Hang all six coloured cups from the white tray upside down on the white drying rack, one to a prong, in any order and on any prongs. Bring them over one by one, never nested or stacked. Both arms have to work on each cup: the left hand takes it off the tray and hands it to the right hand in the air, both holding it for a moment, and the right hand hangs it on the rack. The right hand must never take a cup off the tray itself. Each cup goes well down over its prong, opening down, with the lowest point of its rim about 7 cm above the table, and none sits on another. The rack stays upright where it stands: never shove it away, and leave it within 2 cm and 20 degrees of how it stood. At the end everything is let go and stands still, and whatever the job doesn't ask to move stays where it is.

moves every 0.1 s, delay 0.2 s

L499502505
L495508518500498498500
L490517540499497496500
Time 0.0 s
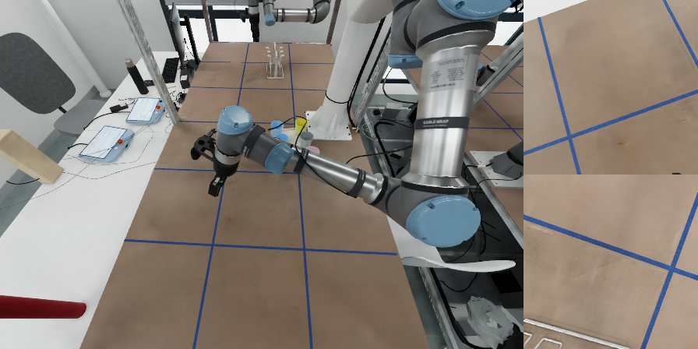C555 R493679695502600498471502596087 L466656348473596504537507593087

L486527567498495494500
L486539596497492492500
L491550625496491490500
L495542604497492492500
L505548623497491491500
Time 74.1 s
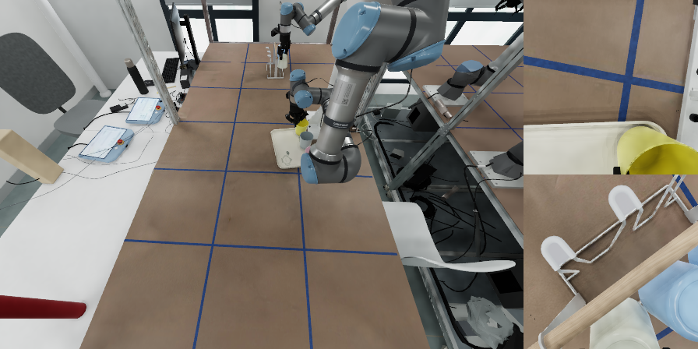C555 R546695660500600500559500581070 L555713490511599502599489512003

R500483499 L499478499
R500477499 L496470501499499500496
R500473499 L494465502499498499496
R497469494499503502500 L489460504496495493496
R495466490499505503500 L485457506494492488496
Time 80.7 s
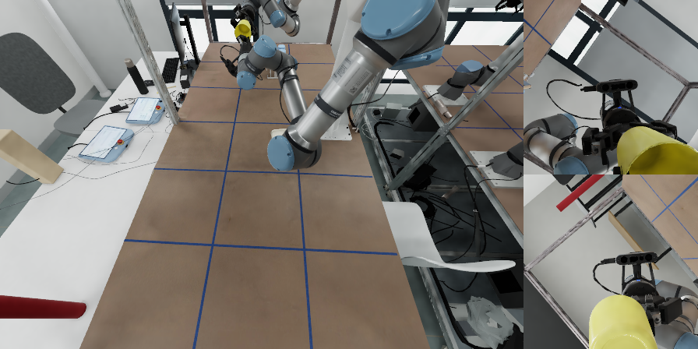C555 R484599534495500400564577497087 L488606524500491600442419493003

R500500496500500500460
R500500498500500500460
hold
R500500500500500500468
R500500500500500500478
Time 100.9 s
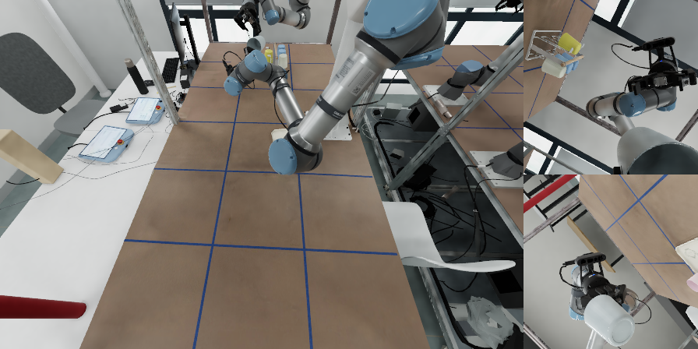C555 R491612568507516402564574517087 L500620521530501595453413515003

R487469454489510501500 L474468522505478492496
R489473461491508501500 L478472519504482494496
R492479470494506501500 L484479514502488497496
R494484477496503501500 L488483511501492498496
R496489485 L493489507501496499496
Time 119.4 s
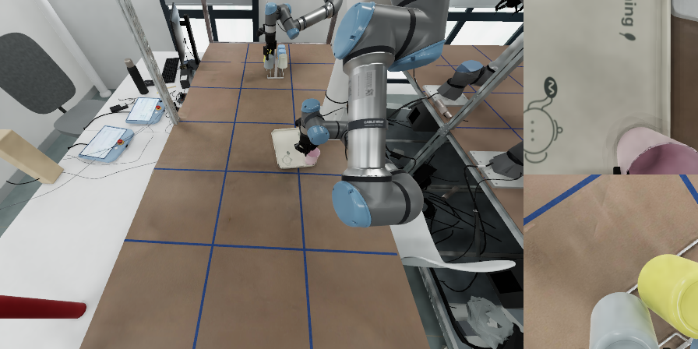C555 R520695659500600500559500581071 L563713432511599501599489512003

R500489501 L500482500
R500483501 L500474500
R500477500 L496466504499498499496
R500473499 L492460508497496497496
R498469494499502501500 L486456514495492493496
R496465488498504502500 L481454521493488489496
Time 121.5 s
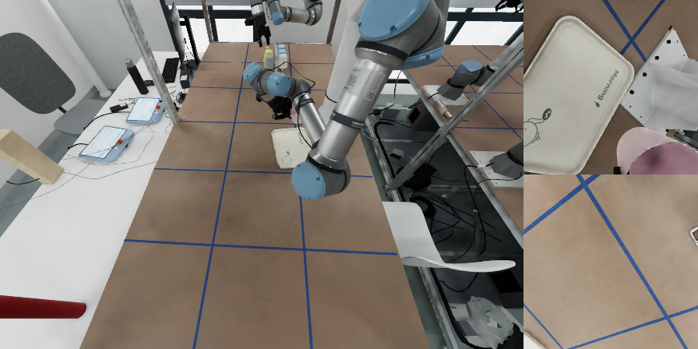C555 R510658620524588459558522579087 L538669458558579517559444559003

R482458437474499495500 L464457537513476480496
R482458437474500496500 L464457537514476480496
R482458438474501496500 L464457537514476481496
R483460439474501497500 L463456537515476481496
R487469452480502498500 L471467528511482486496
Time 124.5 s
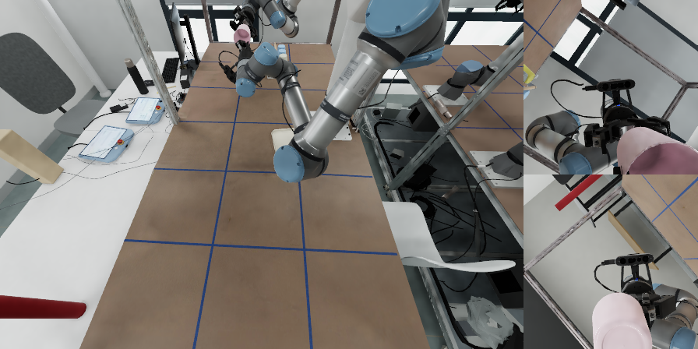C555 R484599529495500400564577497087 L488606511500492600443418493003

hold
R500500493
R500500488
R500500483
R500500481
R500500481
R500500482
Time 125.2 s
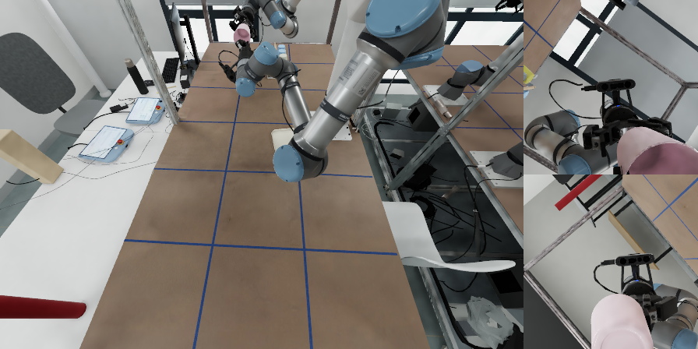C555 R484599527495500400564577497087 L488606511499492600443418493003

R499500483
R499500486
R499500488
R500500490
R500500493500500500460
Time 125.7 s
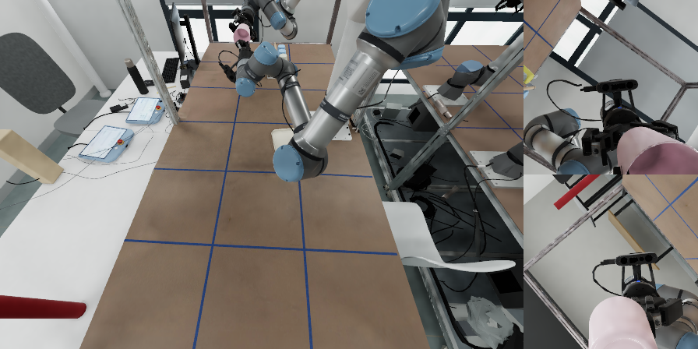C555 R483599521495500400564577497087 L487606511499492600443418493003

R500500495500500500460
R500500497500500500460
hold
R500500499500500500468
R500500499500500500477
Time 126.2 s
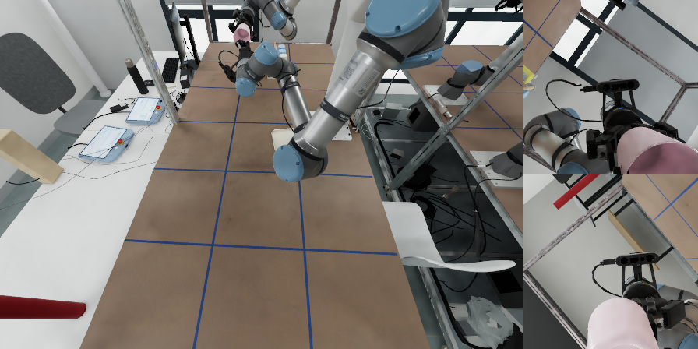C555 R483599519495500400564577497067 L487606511499492600443418493003

R500500499500500500477
R501500499500500500477
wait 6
L501499500501501500538
L501499499501501500538
L501499498501501500538
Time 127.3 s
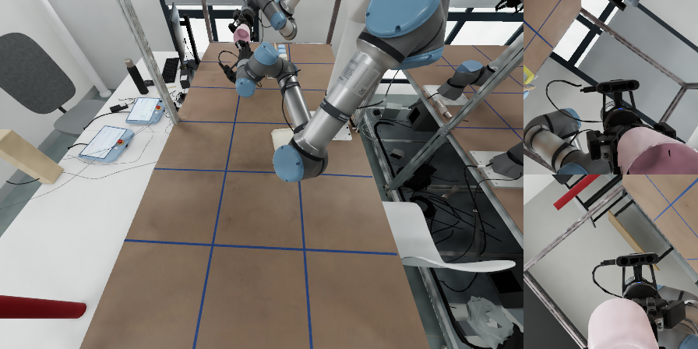C555 R483599519495500400564576497063 L487606511499492600443418493003

L501499497500500500538
R500499502 L499500495500500500540
R500499504 L499500493500500500540
R500499505 L499500492500500500540
R500499507 L499499492500500500540
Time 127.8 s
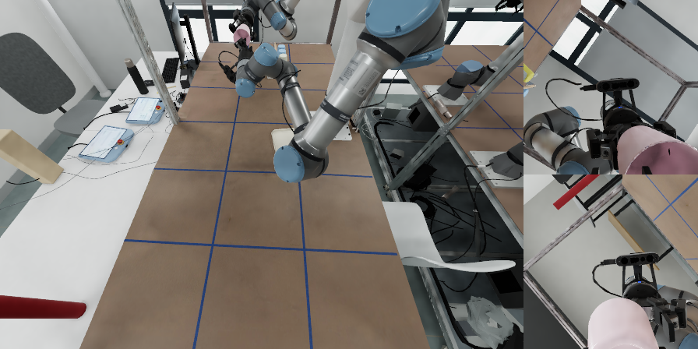C555 R483599519495500400564576497063 L488606511500491600442419493041

R500500508 L499499492500500500540
R500500508 L499499492500500500531
R500500507 L499499493500500500516
R500500506 L499499494500500500506
R500500505 L500499494
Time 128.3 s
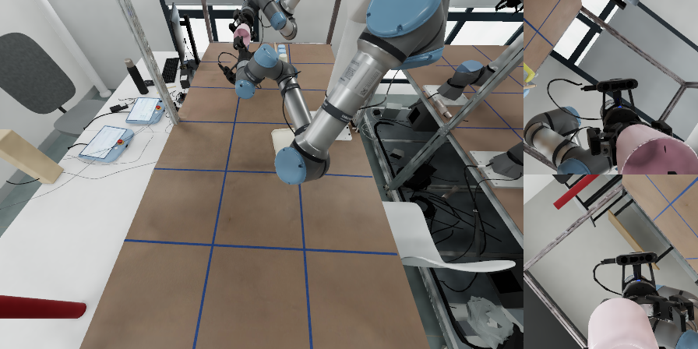C555 R483599520495500400564576497063 L487606509500491600442419493082

R500499505 L500499495
R500499505 L500499495
R500499505 L499499495
R500499505 L499499495
R500500506 L499499495
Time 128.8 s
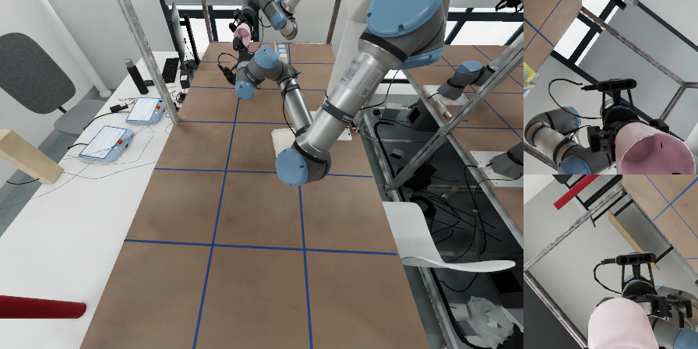C555 R484599521495500400564576497063 L487606507500491600442419493087

R500500506 L499499495
R500500506 L500499495
R500500505 L500499495
R500499505 L500499495
R500499505 L499499495
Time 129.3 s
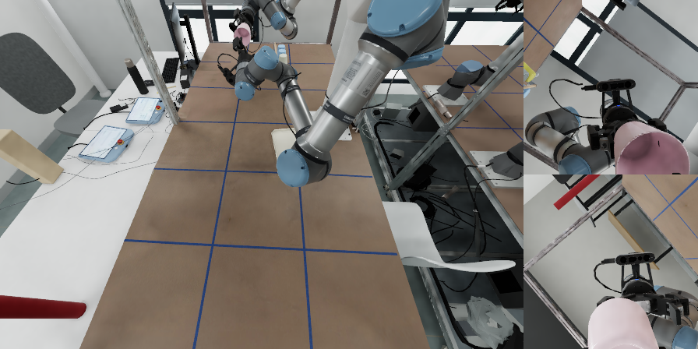C555 R484599522495500400564576497063 L487606506500491600442419493087

R500499504 L499499496
R500499503 L499499497
R500500503 L500499498
R500500502
R500500502
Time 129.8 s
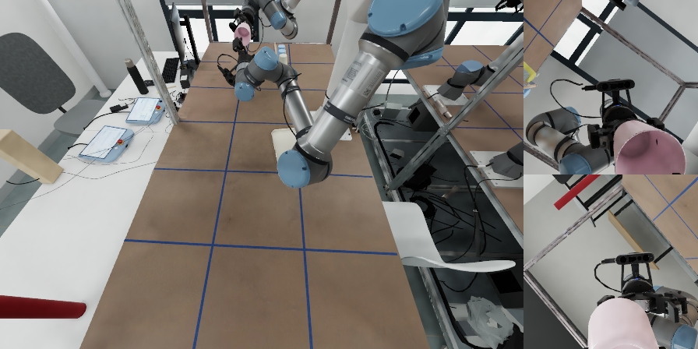C555 R484599523495500400564576497063 L487606505500491600442419493087

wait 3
R500501503
R502504507502498500490
R506510515504496500490
R511517525506493500490
R516526537509489500490
R521534550512487500490
R525543564515484500490
R529551578519483500490
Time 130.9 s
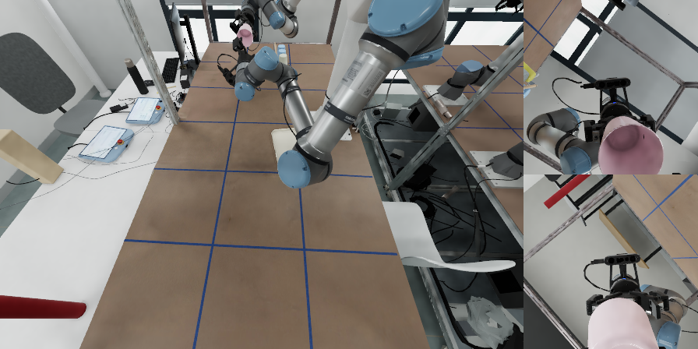C555 R486603529500505400564576504063 L487606505500491600442419493087

R532559592523482500490
R534566607527483501490
R526553586522487501490
R526557596524488502490
R526561608527489502490
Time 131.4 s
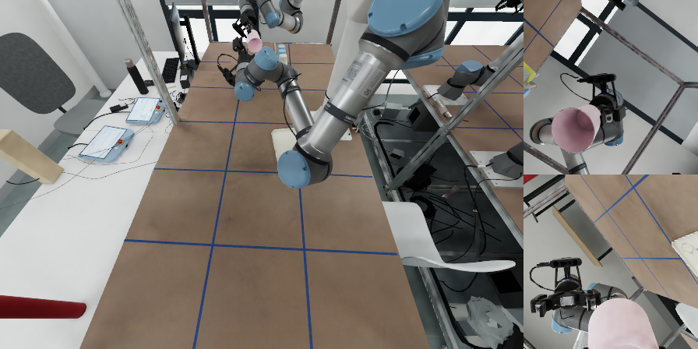C555 R495618553518525405561573530063 L487606505500491600442419493087

R520549588522491502490
R522555605527492503490
R522560620531493504490
R517548598525495504490
R518553615529496505490
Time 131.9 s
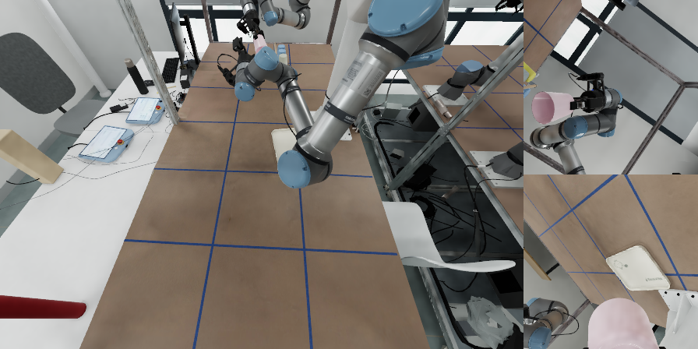C555 R503635582527548417555563554063 L487606505500491600442419493087

R517554628533498507490
R514543604526499505490
R514544618530501507490
R513543628532503508490
R510533603526502507490
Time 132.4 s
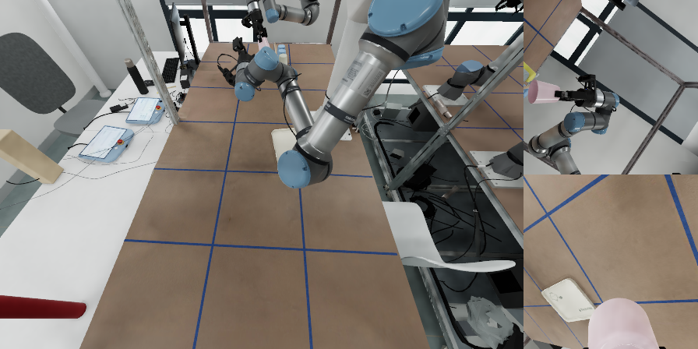C555 R508651616527572437550546574063 L487606505500491600442419493087

R510532614529504509490
R511529620530506510490
R512527629533507511490
R509520602526506509490
R509515600525507509490
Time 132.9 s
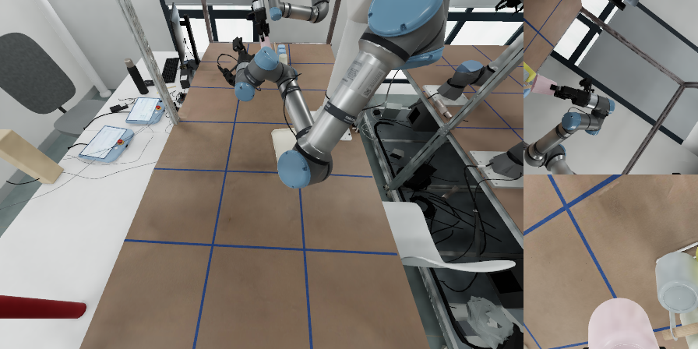C555 R512662651519590461549526583063 L487606505500491600442419493087

R509511594524508510490
R510507592523508510490
R510505585521508510490
R509502571518507508490
R507501552513505506490
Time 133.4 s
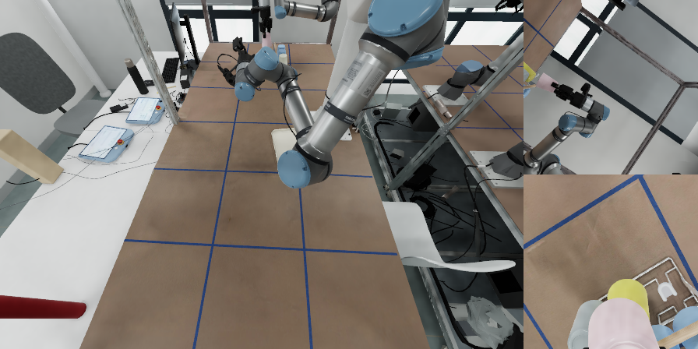C555 R515667682507599486554508584063 L487606505500491600442419493087

R504500533509504504490
R502500519505502502490
R501500510503501501490
R500500505
R500500502
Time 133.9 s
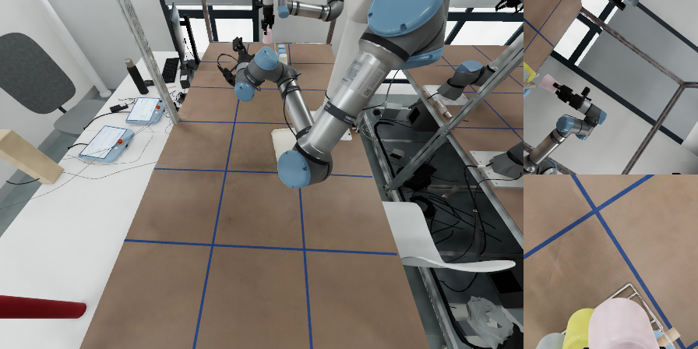C555 R517667697500600499558500581063 L487606505500491600442419493087

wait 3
R500506500
R500512500
R500518500
R500521500
R500523500
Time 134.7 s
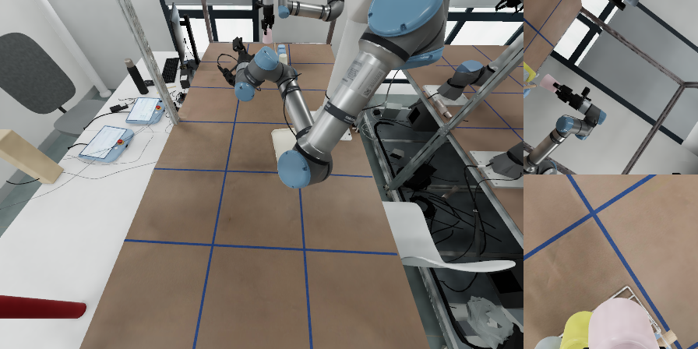C555 R517668698500600500558500581063 L487606505500491600442419493087

R501524500
R501525500
R501524500
R501525500
R501525500
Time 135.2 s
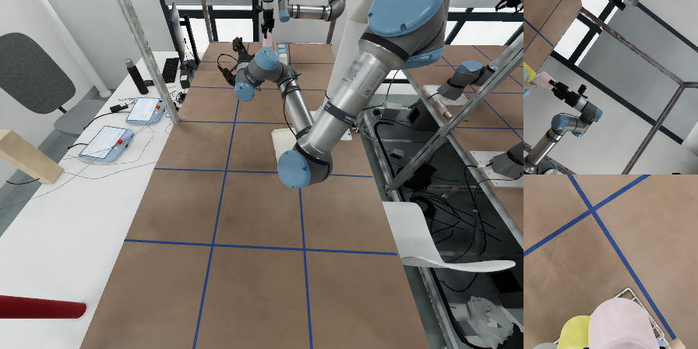C555 R517674698500600500558500581063 L487606505500491600442419493087

R501525500
R501524500
R500525500
R500525500
R500525500
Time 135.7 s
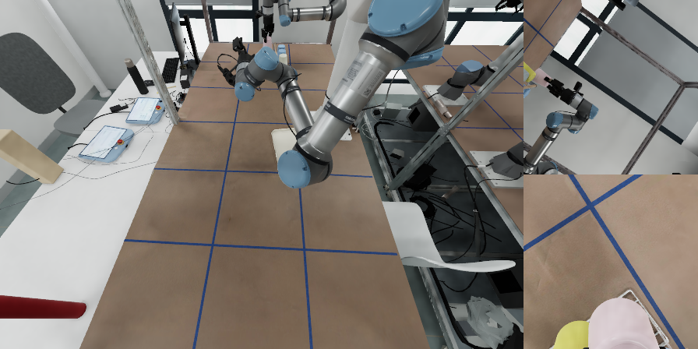C555 R517681698500600500558500581063 L487606505500491600442419493087

R501524500
R501524500
R501524500
R501523500
R501522500
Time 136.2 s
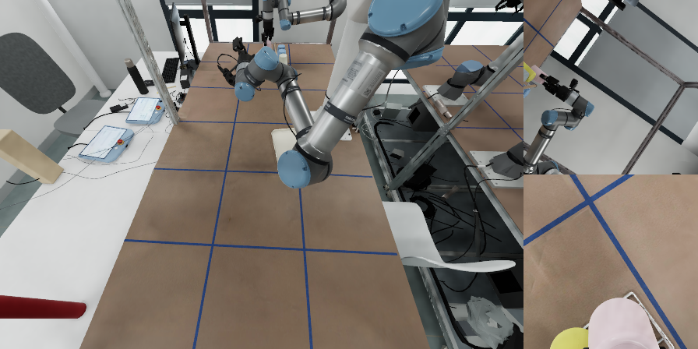C555 R517688698500600500558500581063 L487606505500491600442419493087

R501518500
R501515500
R501511500500500500514
R501508500500500500508
R501505500500500500508
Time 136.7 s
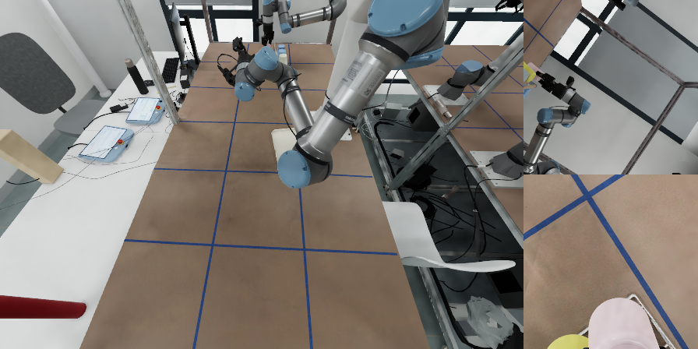C555 R517694698500600500558500581063 L487606505500491600442419493087

R500503500500500500508
R500502500
hold
R500496500
R501489500
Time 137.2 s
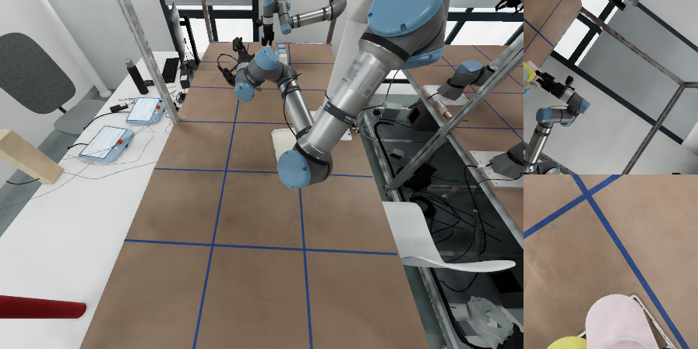C555 R517695698500600500558500581071 L487606505500491600442419493087

R501478500
R500467500
R500455499
R500446499
R500445499499500500517
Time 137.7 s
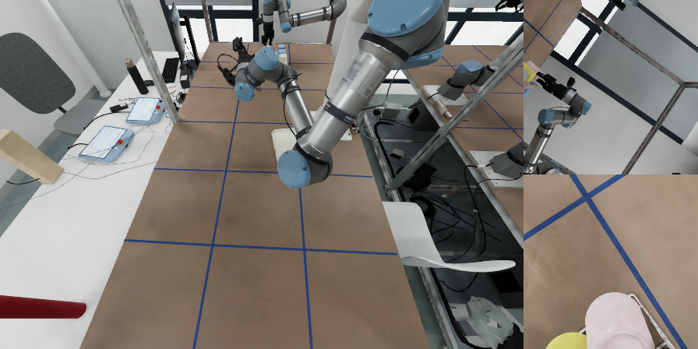C555 R517691698500600501559500581071 L487606505500491600442419493087

R500446499499500500517
R500455499499500500517
R500463499500500500517
R500475499
R500484499
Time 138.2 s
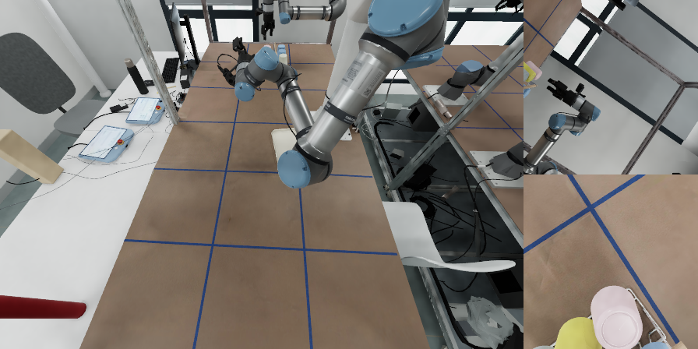C555 R517676698500600500559500581086 L487606505500491600442419493087

R500491499
R499495500
R499498500
hold
hold
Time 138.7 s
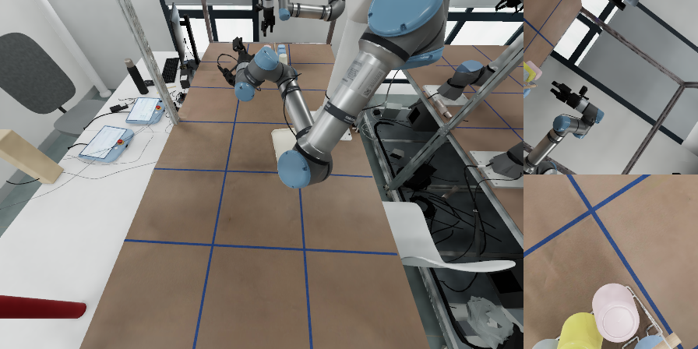C555 R517671698500600500559500581087 L487606505500491600442419493087

hold
hold
hold
hold
hold
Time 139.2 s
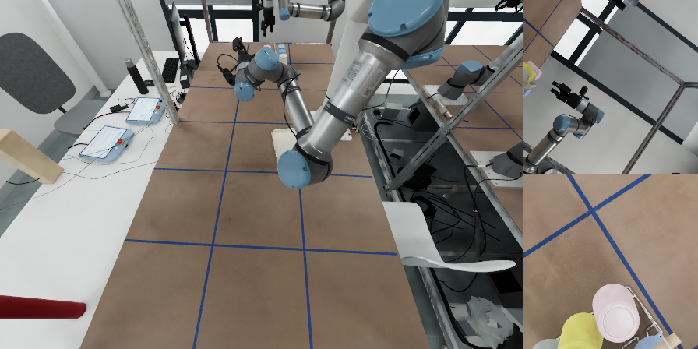C555 R517671698500600500559500581087 L487606505500491600442419493087

hold
hold
hold
hold
hold
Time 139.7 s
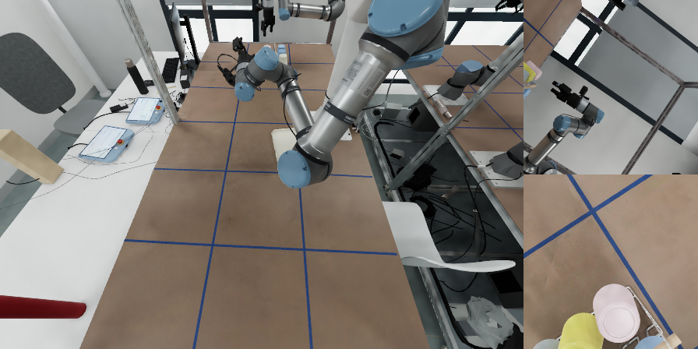C555 R517671698500600500558500581087 L487606505500491600442419493087

hold
hold
hold
hold
hold
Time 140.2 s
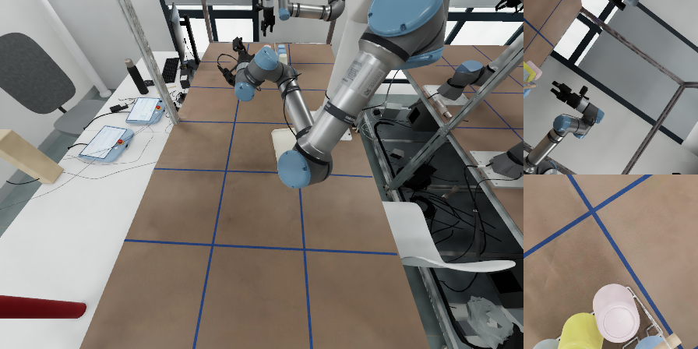C555 R517671698500600500559500581087 L487606505500491600442419493087

done
